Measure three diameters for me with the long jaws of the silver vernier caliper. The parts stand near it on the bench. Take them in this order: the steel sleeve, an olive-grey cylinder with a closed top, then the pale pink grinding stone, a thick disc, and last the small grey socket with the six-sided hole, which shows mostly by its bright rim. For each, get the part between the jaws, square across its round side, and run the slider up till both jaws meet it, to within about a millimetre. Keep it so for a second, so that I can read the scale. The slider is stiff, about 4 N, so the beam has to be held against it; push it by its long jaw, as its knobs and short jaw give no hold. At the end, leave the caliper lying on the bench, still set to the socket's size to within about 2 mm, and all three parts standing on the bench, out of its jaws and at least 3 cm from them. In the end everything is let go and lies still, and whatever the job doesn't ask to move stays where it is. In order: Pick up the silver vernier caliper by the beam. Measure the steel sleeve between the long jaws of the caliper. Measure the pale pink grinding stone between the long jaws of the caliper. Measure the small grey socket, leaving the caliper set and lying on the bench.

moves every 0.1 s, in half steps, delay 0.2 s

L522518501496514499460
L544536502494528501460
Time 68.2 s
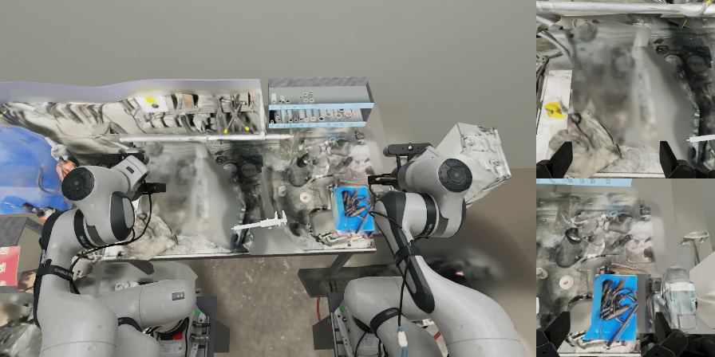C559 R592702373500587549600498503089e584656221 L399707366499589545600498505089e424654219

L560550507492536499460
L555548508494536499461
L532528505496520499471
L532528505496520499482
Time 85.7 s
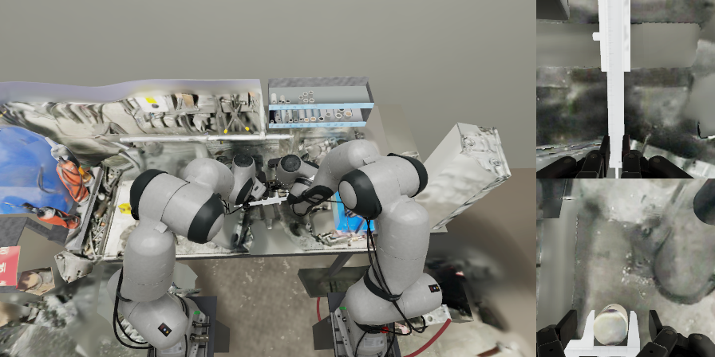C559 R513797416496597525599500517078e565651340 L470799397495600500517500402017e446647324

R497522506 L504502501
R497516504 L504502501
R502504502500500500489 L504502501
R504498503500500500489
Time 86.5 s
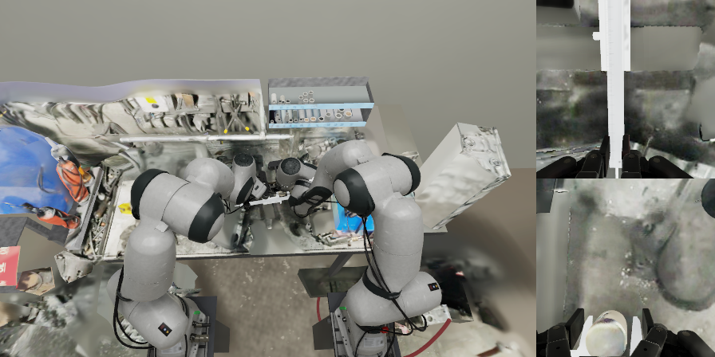C559 R513802416496597525599500517056e564654342 L471799398496600499517500402017e446647324

R500498498500500500491
R500498498500500500491 L500500502500500502490
hold
hold
R498498500500500500514
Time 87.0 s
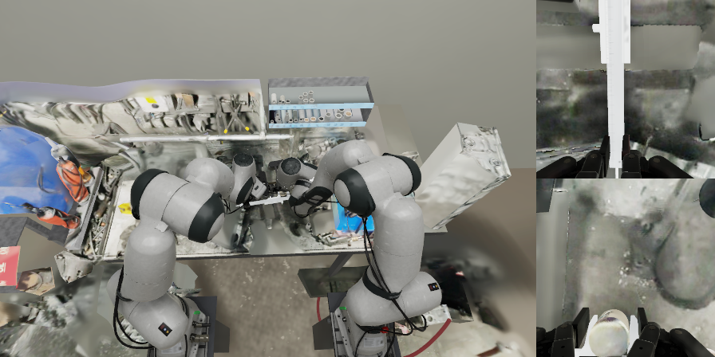C559 R513802416496597525599500517055e564654342 L471799397495600499517500402017e446647324

R498498500500500500514
R498498500500500500514
R502502500500500500505
R502502500
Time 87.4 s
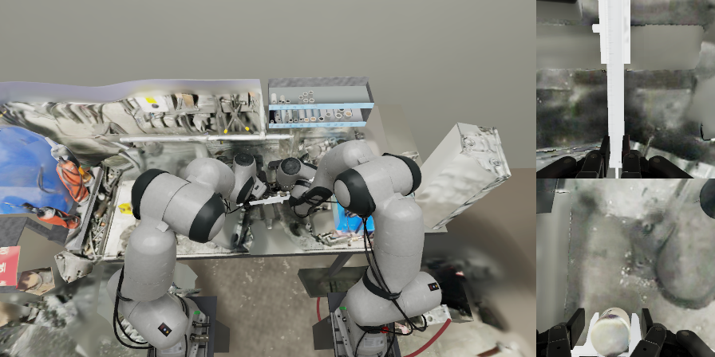C559 R513801416496597525599500517069e564654342 L471799398495600499517500402017e446647324

R502502502
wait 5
R500496500
R500492500
R500484498
R501480494
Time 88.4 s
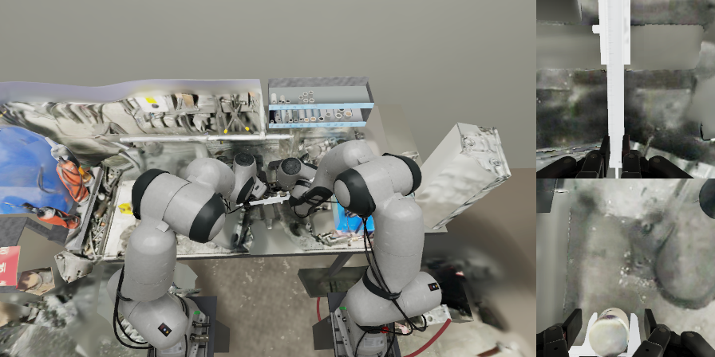C559 R513801417495597526599500517069e564653341 L471799398495600499517500402017e447647324

R507472483
R510468473
R515468464
R516472462
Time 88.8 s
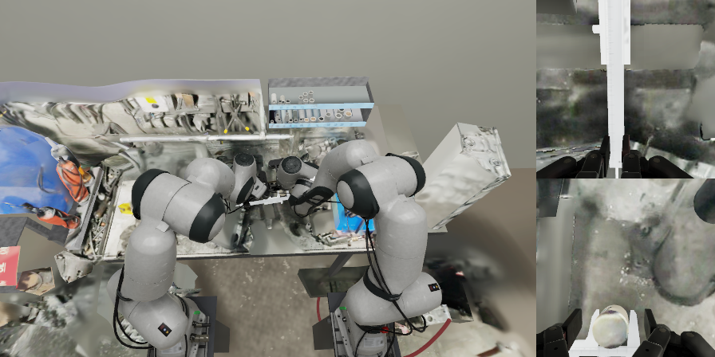C559 R514796414495597526599500517069e565650338 L471799398495600499517500402017e446647324

R513478466
R510482473
R509488481
R507490483
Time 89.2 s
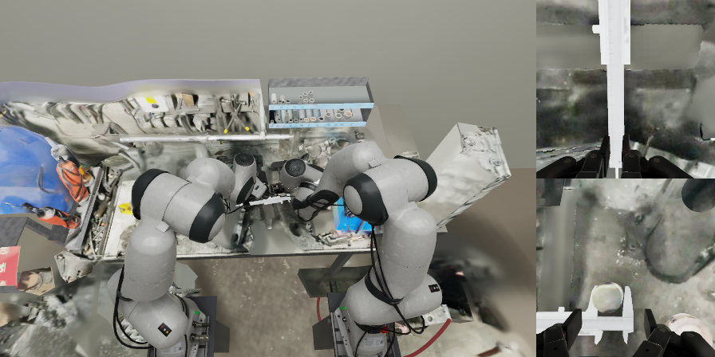C559 R516791408496597526599500517069e567645333 L471799398495600499517500402017e446647324

R506490485
R506488485
R506490485
R506492485
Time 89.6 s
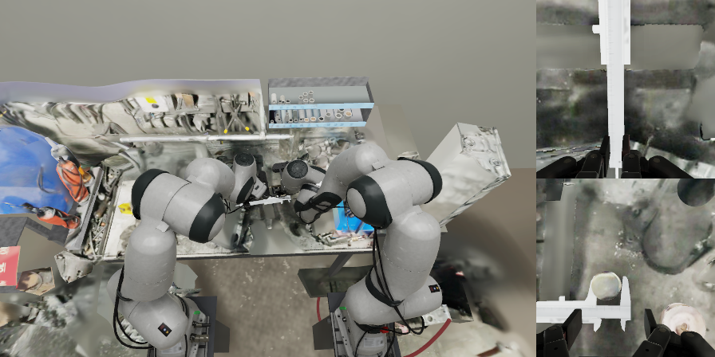C559 R517790406496597526599500517069e568643330 L471799398495600499517500402017e446647324

R504492484
R503494490
R501496494
hold
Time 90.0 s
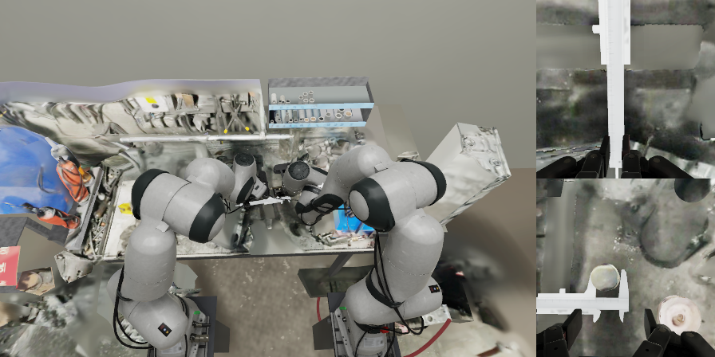C559 R518788404496597526599500517069e568641328 L471799398495600499517500402017e447647324

hold
R502498500 L500492498499500506490
R502496502 L502484498498500514490
R501494504 L503496494497500508490
R497492504 L503516492501498494490
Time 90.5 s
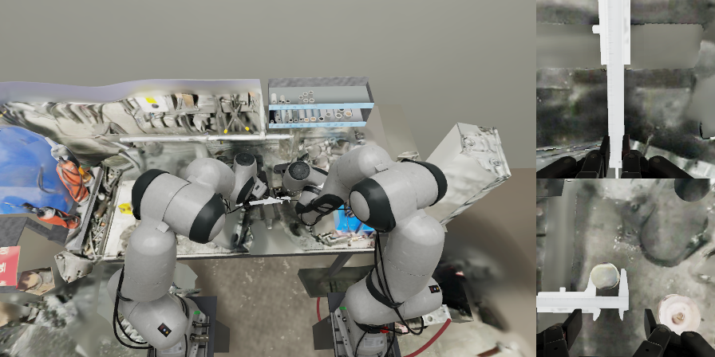C559 R519788404495597525599500517069e569641328 L471798397491600499517500401017e447647324

R497490506 L494526483501498490490
R499488506 L498518473501500492490
R501484504 L514498472
R500484502 L512488475501500494490
